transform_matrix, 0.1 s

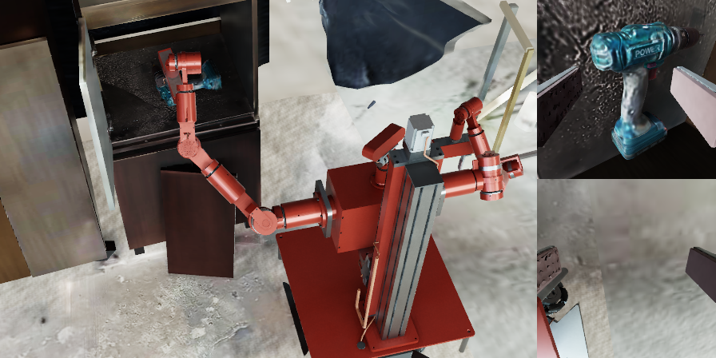R 368 -415 -338, 0 -1 -100, -1 -100 1, 94. L 582 567 116, 54 -2 -84, 83 14 53, 67. Base. Head 33 13. Camera -1440 710 2032, 62 -15 -77, -23 -97 0
right matrix: 1.000 -0.006 -0.003 0.368 -0.006 -1.000 -0.009 -0.415 -0.003 0.009 -1.000 -0.338; gripper: 0.094
left matrix: -0.112 0.834 0.541 0.582 0.990 0.143 -0.015 0.567 -0.090 0.533 -0.841 0.116; gripper: 0.067
base: 0.000 0.000 0.000
head: 0.574 0.234

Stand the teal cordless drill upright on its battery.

right matrix: 1.000 -0.006 -0.003 0.368 -0.006 -1.000 -0.010 -0.415 -0.003 0.010 -1.000 -0.338
left matrix: -0.095 0.828 0.552 0.588 0.991 0.134 -0.029 0.545 -0.098 0.544 -0.833 0.112
head: 0.572 0.234
